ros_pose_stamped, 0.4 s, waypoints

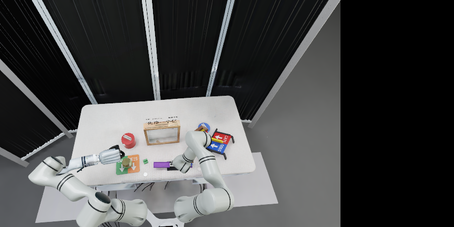R 443 -250 141, 85 -30 44, 21 -57 -79, 7, tips -13 100 102, -31 110 130, -29 87 77, -41 86 60, -60 81 54. L 345 249 164, 52 -10 -85, -19 -98 0, 23, tips 16 95 110, 41 114 137, 36 84 80, 49 85 63, 64 81 53. Camera -121 -46 1233, 55 -2 -83, -6 -100 -1
right_pose: {position: {x: 0.4425, y: -0.2497, z: 0.1411}, orientation: {x: -0.400, y: 0.345, z: -0.791, w: 0.307}}
right_gripper: {position: 0.0066}
right_thumb: {thumb_x: -0.0133, thumb_y: 0.1003, thumb_z: 0.1018}
right_index: {index_x: -0.0311, index_y: 0.1098, index_z: 0.1300}
right_middle: {middle_x: -0.0286, middle_y: 0.0868, middle_z: 0.0774}
right_ring: {ring_x: -0.0409, ring_y: 0.0859, ring_z: 0.0600}
right_little: {little_x: -0.0598, little_y: 0.0807, little_z: 0.0544}
left_pose: {position: {x: 0.3449, y: 0.2488, z: 0.1643}, orientation: {x: 0.957, y: -0.094, z: 0.272, w: 0.027}}
left_gripper: {position: 0.0226}
left_thumb: {thumb_x: 0.0159, thumb_y: 0.0950, thumb_z: 0.1098}
left_index: {index_x: 0.0414, index_y: 0.1144, index_z: 0.1371}
left_middle: {middle_x: 0.0355, middle_y: 0.0842, middle_z: 0.0804}
left_ring: {ring_x: 0.0485, ring_y: 0.0853, ring_z: 0.0633}
left_little: {little_x: 0.0643, little_y: 0.0812, little_z: 0.0534}

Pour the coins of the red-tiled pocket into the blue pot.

right_pose: {position: {x: 0.4393, y: -0.2375, z: 0.1391}, orientation: {x: -0.401, y: 0.279, z: -0.825, w: 0.285}}
right_gripper: {position: 0.0000}
right_thumb: {thumb_x: -0.0134, thumb_y: 0.1002, thumb_z: 0.1020}
right_little: {little_x: -0.0599, little_y: 0.0807, little_z: 0.0545}
left_pose: {position: {x: 0.3442, y: 0.2486, z: 0.1644}, orientation: {x: 0.958, y: -0.089, z: 0.270, w: 0.026}}
left_gripper: {position: 0.0256}
left_thumb: {thumb_x: 0.0153, thumb_y: 0.0958, thumb_z: 0.1080}
left_index: {index_x: 0.0413, index_y: 0.1140, index_z: 0.1370}
left_little: {little_x: 0.0642, little_y: 0.0812, little_z: 0.0533}
